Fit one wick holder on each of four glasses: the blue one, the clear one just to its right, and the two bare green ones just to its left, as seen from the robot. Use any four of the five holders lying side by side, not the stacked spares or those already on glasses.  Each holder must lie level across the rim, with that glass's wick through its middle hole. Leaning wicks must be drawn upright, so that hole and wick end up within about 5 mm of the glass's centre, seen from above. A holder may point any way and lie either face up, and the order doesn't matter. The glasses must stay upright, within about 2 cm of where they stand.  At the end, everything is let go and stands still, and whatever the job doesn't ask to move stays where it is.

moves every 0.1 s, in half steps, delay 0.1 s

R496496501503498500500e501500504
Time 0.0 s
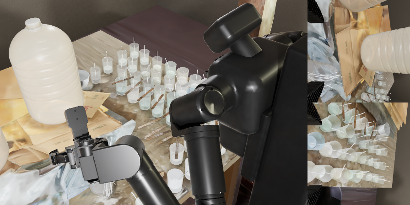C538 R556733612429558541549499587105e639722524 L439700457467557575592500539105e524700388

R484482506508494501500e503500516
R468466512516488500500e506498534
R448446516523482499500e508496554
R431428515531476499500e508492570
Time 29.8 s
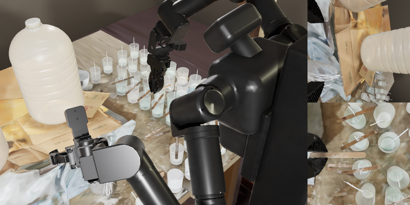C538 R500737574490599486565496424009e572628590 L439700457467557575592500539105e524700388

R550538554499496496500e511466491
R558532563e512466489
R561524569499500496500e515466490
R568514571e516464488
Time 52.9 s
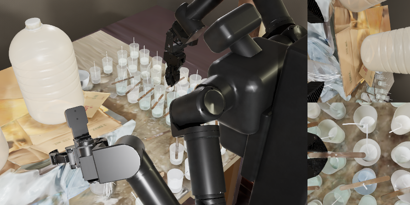C538 R517749605493599493572500430010e578625591 L439700457467557575592500539105e524700388

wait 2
R500506494
R499514490
R497516481500496500500
R495516473500492500500
R495514470500492500500
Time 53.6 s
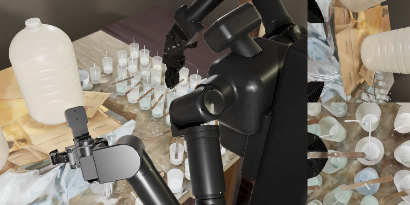C538 R516752602493599493573500432010e576626591 L439700457467557575592500539105e524700388

R495516470500492500500
R495516473500492500500
R496514471500490500500
R496516477500492500500
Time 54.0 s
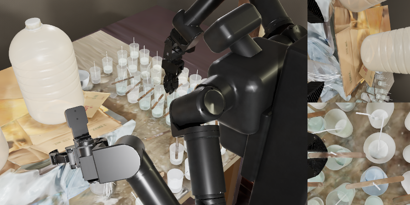C538 R515755596493600493577501436010e574627590 L439700457467557575592500539105e524700388

R497518484
R499518493
R499516498e504522510
R500510500e505516509
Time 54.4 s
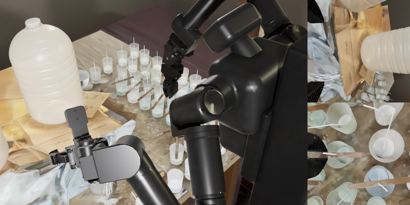C538 R514758594494600493578501438010e572629590 L439700457467557575592500539105e524700388

R500504497
hold
hold
R500500500500500500508
R500500500500500500508
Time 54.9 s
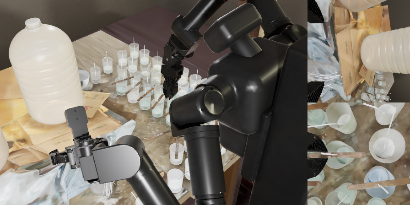C538 R514759594494600493578500438011e573630591 L439700457467557575592500539105e524700388

R500500500500500500507
hold
hold
hold
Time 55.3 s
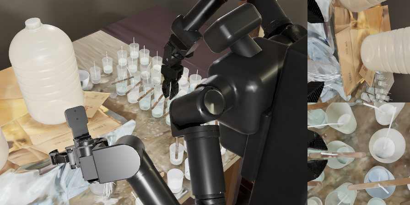C538 R514759594494600493578500438017e573628591 L439700457467557575592500539105e524700388

hold
R497450497
R495400494
R470408457501514502500
R455444415500528503500
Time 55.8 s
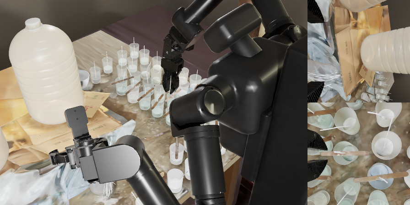C538 R513746591493600493574500433017e574623588 L439700457467557575592500539105e524700388

R458474404498522501500
R468484427500518503500
R484492463501508502500e490508498
R497498487e500510506
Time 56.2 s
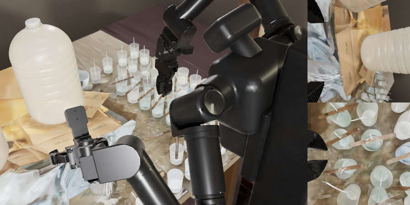C538 R506742576491599493565501424017e569620584 L439700457467557575592500539105e524700388

hold
hold
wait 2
R493502495500502500500e497506503
R476502481501508504500e489518502
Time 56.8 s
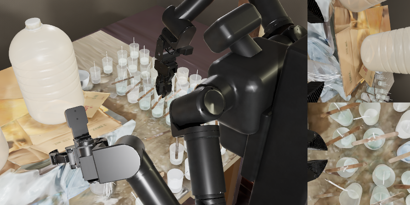C538 R506742575491599493564500423017e569621585 L439700457467557575592500539105e524700388

R456502459501514507500e477532501
R448500437501516507500e467548502
R452496420500516506500e463558500
R465490411496516501500e465564499
